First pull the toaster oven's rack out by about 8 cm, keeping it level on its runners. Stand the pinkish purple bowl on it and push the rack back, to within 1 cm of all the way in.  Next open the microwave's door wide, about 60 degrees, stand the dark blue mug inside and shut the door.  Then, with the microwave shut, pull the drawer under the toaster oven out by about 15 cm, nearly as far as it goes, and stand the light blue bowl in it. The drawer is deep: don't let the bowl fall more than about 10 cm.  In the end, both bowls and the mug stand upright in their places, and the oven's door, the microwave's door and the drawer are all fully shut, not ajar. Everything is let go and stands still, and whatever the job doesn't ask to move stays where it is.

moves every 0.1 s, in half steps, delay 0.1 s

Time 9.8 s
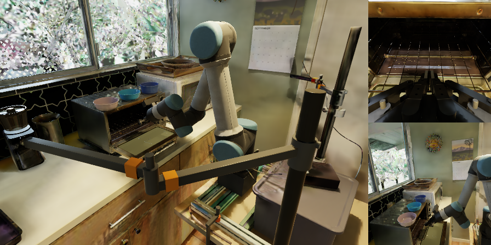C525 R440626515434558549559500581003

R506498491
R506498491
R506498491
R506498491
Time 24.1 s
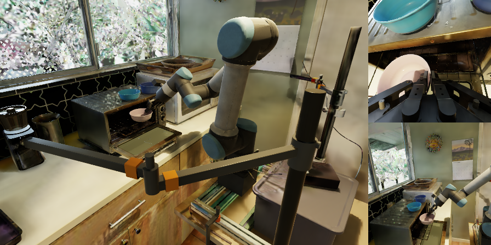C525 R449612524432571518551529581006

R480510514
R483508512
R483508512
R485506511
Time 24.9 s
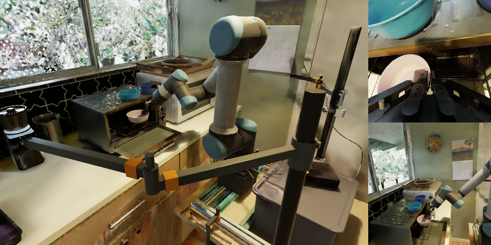C525 R444615528432571517551530580006

R490504506
R492502506
R493502504
R493502504
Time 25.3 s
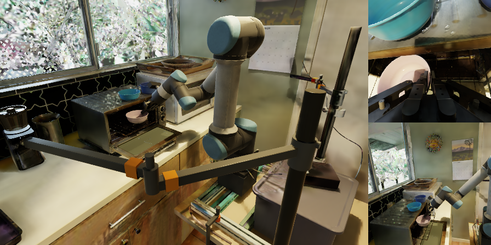C525 R442616528432571517551530580006

R493504504
R493502504
R495502505
R495502505
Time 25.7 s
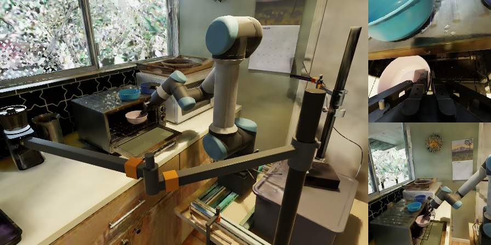C525 R442617529432571517551530580006

R495502505
R495502505
R495502505
R495502503
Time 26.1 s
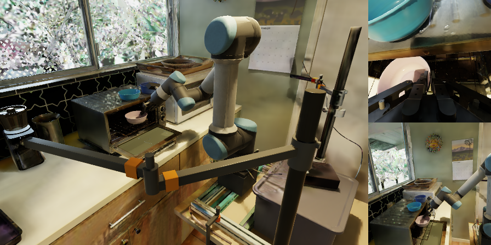C525 R441618530432571517551530580006

R495502503
R493500502
R493502504
R495502505
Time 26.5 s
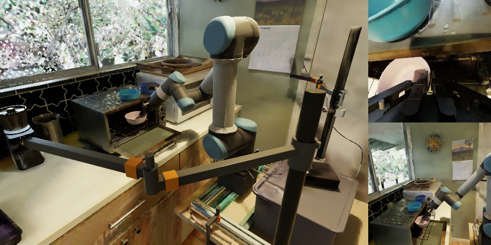C525 R440619530432571517551530580006

R497502503
R497498503
R497498503
hold
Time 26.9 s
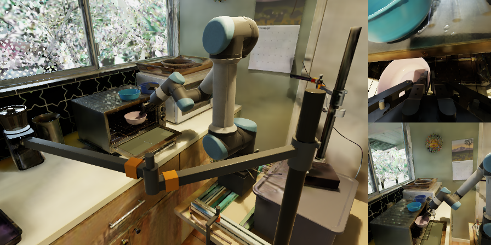C525 R440619530432571517551530581006

hold
R500500500500500500516
R500500500500500500516
R500500500500500500516
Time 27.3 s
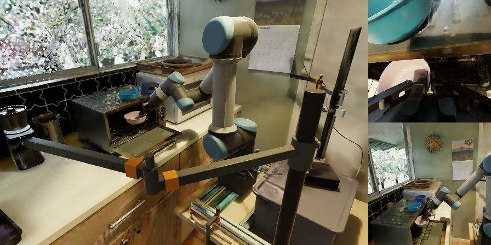C525 R440619531432571517551530581006

R500500500500500500506
R507490498
R516480496
R517478496
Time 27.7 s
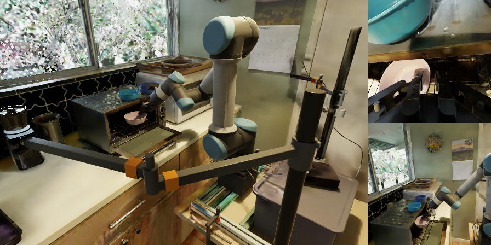C525 R440618530432571517551530581022

R517480496
R518480494
R518480494
R520480495
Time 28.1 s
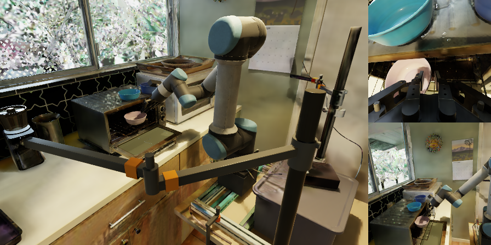C525 R443614530432571518551529581022

R522478495
R520478495
R511488497
R505498497
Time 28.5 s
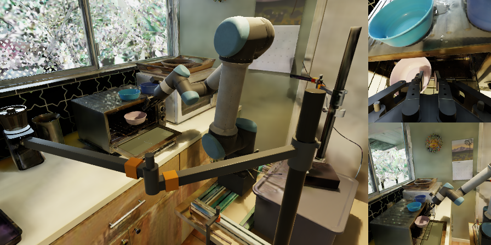C525 R446610529432571518551529581022

R502502499
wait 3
R504502493504500499500
R506502477516500500500
R509502457531498501500
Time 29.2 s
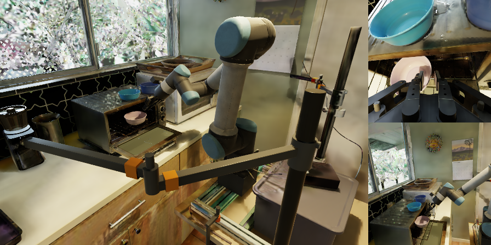C525 R447610528432571519551528581022

R515496442540498504500
R520488435542500506500
R523482440537502509500
R518484459525502508500
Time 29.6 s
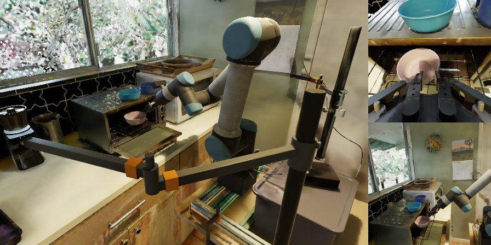C525 R450609518430562535551509586022

R511492480512500503500
R503496495
hold
hold
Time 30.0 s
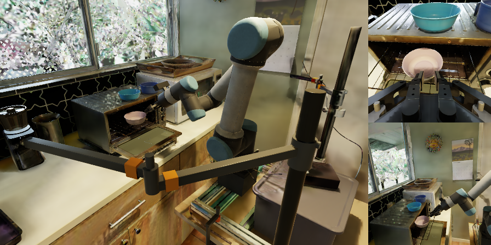C525 R452607514429558540551504586022

hold
R499504498
R496516493503504503500
R495532486505506503500
R498544477507508504500
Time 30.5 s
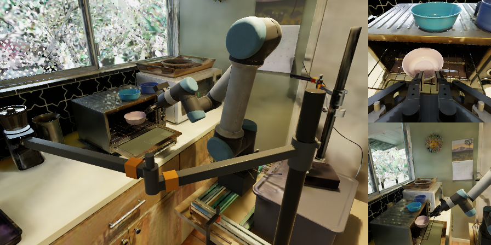C525 R451609514429557541552503585022

R501550469509510504500
R507550463509512506500
R514548462508512508500
R519540464506510508500
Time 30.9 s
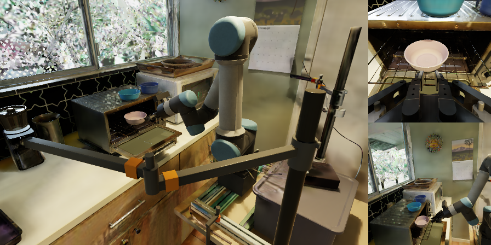C525 R452617508430551549557500582022

R518530469507506506500
R514516479503504505500
R507508489
R503504497
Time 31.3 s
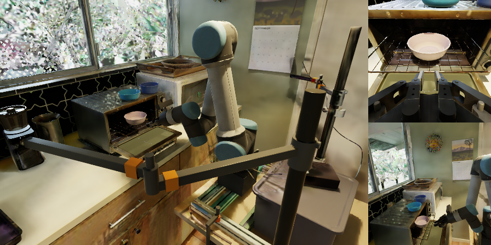C525 R455622503430547554561500580022

hold
hold
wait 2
R493508504
R485514511
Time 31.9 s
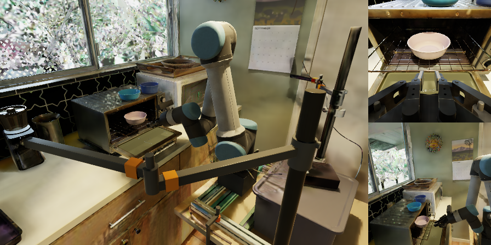C525 R455622503430547554561500579022

R480518515
R479512517
R476504521
R474500520
